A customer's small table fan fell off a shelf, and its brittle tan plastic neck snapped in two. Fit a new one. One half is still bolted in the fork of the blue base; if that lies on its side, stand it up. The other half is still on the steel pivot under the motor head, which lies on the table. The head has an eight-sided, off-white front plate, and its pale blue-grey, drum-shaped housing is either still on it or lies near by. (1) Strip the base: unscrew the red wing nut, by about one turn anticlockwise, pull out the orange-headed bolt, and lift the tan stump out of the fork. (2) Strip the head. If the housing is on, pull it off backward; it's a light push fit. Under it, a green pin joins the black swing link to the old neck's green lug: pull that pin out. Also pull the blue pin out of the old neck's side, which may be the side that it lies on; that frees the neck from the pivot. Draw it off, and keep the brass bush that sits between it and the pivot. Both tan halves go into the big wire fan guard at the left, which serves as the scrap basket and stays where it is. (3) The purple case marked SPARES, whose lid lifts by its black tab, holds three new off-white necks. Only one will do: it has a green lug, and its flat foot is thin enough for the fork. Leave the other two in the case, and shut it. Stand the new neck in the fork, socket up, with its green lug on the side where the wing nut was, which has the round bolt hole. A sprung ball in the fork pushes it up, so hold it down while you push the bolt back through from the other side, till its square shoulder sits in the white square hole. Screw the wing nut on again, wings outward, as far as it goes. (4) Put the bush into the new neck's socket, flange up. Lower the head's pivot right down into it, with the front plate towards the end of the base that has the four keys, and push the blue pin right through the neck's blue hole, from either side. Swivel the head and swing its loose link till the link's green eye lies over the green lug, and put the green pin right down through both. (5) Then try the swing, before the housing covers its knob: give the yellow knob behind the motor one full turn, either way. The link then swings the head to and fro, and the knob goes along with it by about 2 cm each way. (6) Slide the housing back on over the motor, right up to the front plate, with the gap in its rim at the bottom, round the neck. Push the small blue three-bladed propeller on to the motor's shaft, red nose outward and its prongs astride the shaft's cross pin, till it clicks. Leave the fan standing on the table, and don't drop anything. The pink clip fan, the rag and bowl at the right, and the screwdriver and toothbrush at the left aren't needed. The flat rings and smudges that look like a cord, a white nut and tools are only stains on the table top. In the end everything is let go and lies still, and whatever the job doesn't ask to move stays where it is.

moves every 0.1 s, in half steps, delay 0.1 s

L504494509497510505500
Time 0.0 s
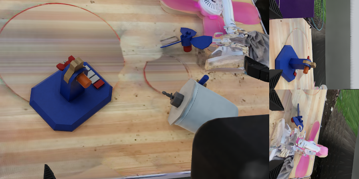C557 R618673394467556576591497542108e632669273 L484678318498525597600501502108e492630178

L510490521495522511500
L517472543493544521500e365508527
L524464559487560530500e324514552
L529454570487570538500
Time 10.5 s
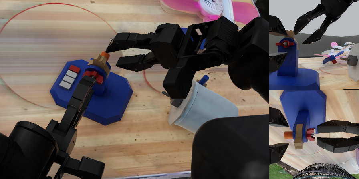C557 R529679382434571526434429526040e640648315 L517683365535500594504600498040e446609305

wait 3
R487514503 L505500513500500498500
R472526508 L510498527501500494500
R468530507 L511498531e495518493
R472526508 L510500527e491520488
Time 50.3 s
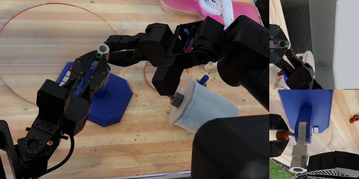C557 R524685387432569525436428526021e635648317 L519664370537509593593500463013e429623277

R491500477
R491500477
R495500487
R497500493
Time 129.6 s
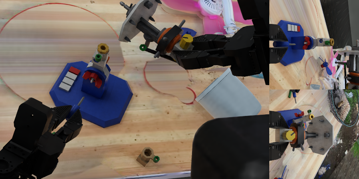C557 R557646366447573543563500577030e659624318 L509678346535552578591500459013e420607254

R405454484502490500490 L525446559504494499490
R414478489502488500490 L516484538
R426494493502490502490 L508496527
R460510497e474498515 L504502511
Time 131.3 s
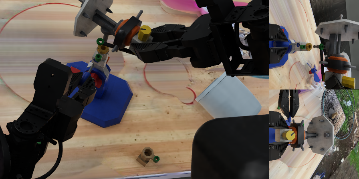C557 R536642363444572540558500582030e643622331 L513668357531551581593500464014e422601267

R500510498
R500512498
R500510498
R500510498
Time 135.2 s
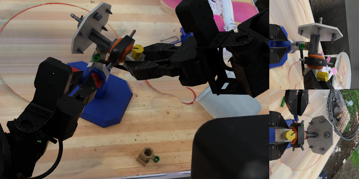C557 R536657363443572540557500582030e645631325 L513668358531550581593501464014e422601268

R500504498 L502500509
R500506498 L504500509
R500504498 L505500507
R500504498 L505502507
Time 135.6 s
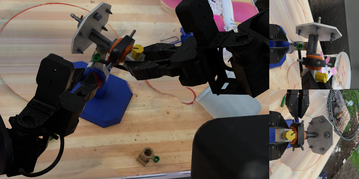C557 R536657363443572540557500582030e645631325 L514668360531550581593501463014e423600270

R500504498 L504502511
R500504498 L505502515
R500504498 L506500518
R500504498 L507500516
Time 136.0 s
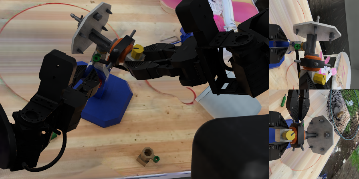C557 R536657363443572540557500582030e645631325 L515668362531550581593501463014e424600273

R500504498 L507500516
R500504498 L506500518
R500506498 L506500518
R500504498 L506500518
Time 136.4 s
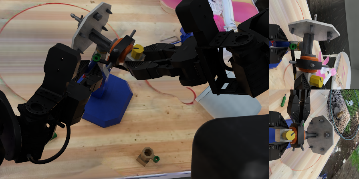C557 R536657363443572540557500582030e645631325 L516668365531550581593501463014e425599277

R500504498 L504500511
R500504498 L501500504
R499504496
R499504496
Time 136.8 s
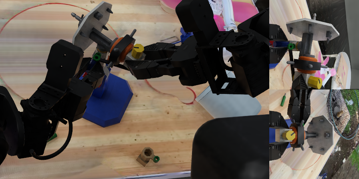C557 R536657364444572540558500582030e645631325 L517668367531550581593501463014e426599279

R499504496
R499504496
R499504496
R499504496
R499504496
R499504496
R499504496
R499504496
R499504496
R499504496 L502500502502500500515
R499504496 L502500502502500500515
R499504496 L500500500502500500513
R501504496 L498500498500500500506
R501504496 L498502498
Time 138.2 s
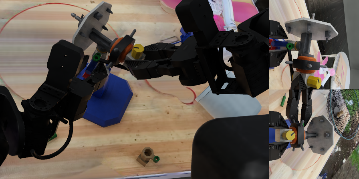C557 R536657364444572540558500582030e645631325 L517668367531549581593501463026e426599279

R501504496
R501504496
R501504496
R501504496 L497496487
R501504496 L493488478
R501504496 L483500459488506508500
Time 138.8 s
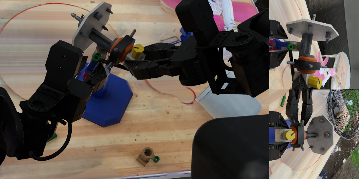C557 R536657364444572540558500582030e645631325 L516668366531550581593501464027e425598277

R500504498 L473516447478512515500
R500504498 L461548444460524530500
R501504496 L455578445445532543500
R501504496 L444584457442536548506
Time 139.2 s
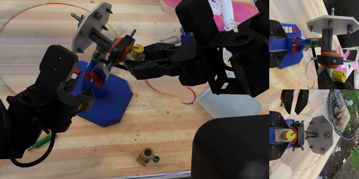C557 R536657364444572540558500582030e645631325 L510677353531573561587504451027e425592273

R500504498 L444586458442536548506
R500504498 L443586462444534547507
R501504496 L450586460445532545505
R501504496 L464566471459522534500
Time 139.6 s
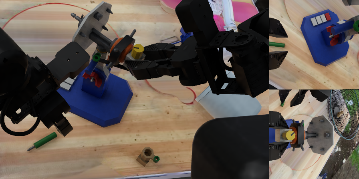C557 R536657364444572540558500582030e645631325 L500695342513598517569504428033e439577292

R500504498 L477546483474514523500
R500504498 L488522491488506509500
R501504496 L495508497
R501504496
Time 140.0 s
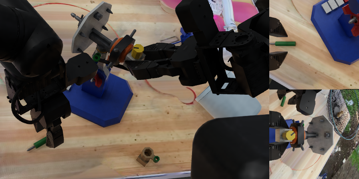C557 R536657364443572540558500582030e645631325 L496703339501600500562500421035e452577305

R500504498
R500504498
R501504496
R501504496
R500504498
R500504498
R500504498
R501504496
R501504496
R500504498
R500504498 L500516500
R500504498 L500532500
R500504498 L500536500
R501504496 L500532502
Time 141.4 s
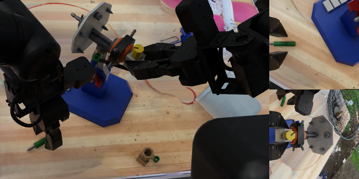C557 R536657364443572540558500582030e645631325 L496707339501600500562500422035e452579306

R501504496 L499518504500502500465
R500504498 L500506502500502500465
R500504498 L503500503502500500473
R500504498 L502500502502500500489
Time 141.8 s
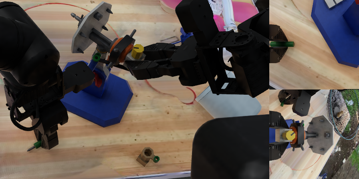C557 R536657364443572540558500582030e645631325 L495710339500600500562500421012e452581307

R500504498 L504500501500500500488
R501504496 L504500501500500500488
R501504496
R500504498
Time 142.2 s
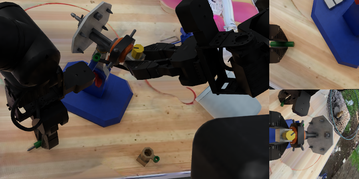C557 R536657364443572540558500582030e645631325 L495710339500600500562500421013e452581307

R500504498
R500504498
R500504498
R501504496
R501504496
R500504498
R500504498
R500504498
R500504498
R501504496
R500504498
R500504498 L500486502
R500504498 L500472500
R500504498 L505442507513496499490
R500504498 L509422512525490498490
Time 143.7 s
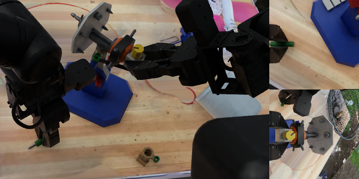C557 R536657364443572540558500582030e645631325 L496707339500600502562501422013e451579305

R501504496 L523404524549480491490
R500504498 L533394528569474487490
R500504498 L541388520572476473490
R500504498 L545386517570484463490
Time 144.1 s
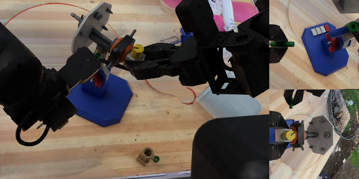C557 R536657364443572540558500582030e645631325 L500687347503591541574525438012e437577288

R500504498 L541394518568490454490
R500504498 L540402513563494447490
R500504498 L531422507553498447490
R500504498 L527434506547502447490
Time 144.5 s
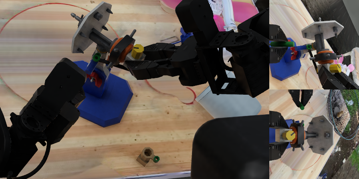C557 R536657364443572540558500582030e645631325 L508664353525554580587525457012e421595262

R500504498 L519448506540504452490
R500504498 L511464507535504457490
R500504498 L512472511533506462490
R500504498 L515476514530508466490
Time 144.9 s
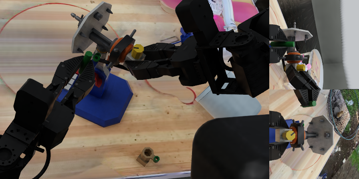C557 R536657364443572540558500582030e645631325 L512649355540514591591507459012e421605258

R500504498 L517490526517504481490
R500504498 L518504537503500495490
R500504498 L520498539
R500504498 L520498537
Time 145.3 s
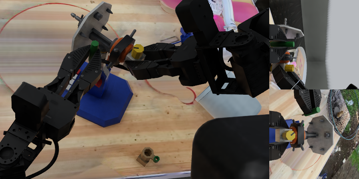C557 R536657364443572540558500582030e645631325 L516647361542500591591500458012e425607275

R500504498 L514498528
R501504496 L510498519
R500504498 L504500511
R500504498 L501500504
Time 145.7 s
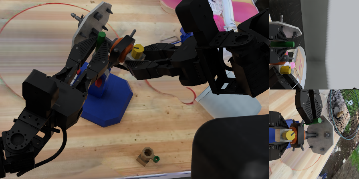C557 R536657364443572540558500582030e645631325 L518647366543500591591500457012e427607280

R500504498
R500504498
R500504498
R500504498
R500504498
R500504498
R500504498
R500504498
R500504498
R500504498
R500504498
R500504498 L500504500
R500504498 L498508500502500502490
R500504498 L498512500
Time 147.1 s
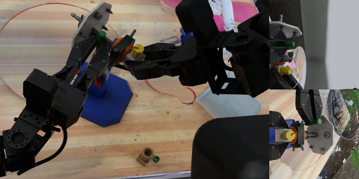C557 R536657364443572540558500582030e645631325 L518647366543500590590501457013e427607281

R500504498 L500512500
R500504498 L500510498
R500504498 L500508500
R500504498 L500506500
